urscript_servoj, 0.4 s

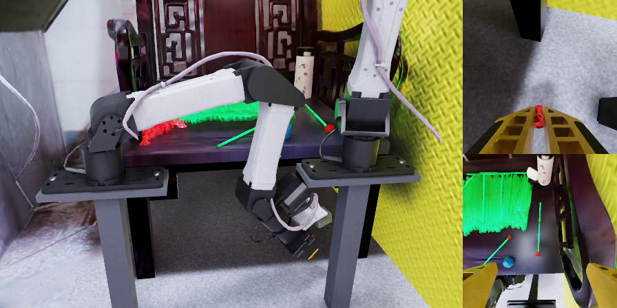R joints -14 76 98 -83 -6 -10, 274 -278 657, 50 -1 -87, -3 -100 -1, 94. L joints -75 170 67 54 -1 -2, 118 -198 75, 19 -63 -75, -96 -29 0, 7. Camera -581 75 638, 92 -10 -39, -11 -99 0
servoj([-0.2402, 1.3263, 1.7085, -1.4448, -0.1031, -0.1783]) # right
rq_move(0) # right
servoj([-1.3135, 2.9614, 1.1744, 0.9354, -0.0145, -0.0351]) # left
rq_move(236) # left

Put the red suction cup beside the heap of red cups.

servoj([-1.3767, 2.9185, 1.0499, 0.9857, -0.1309, -0.1297]) # left
rq_move(255) # left
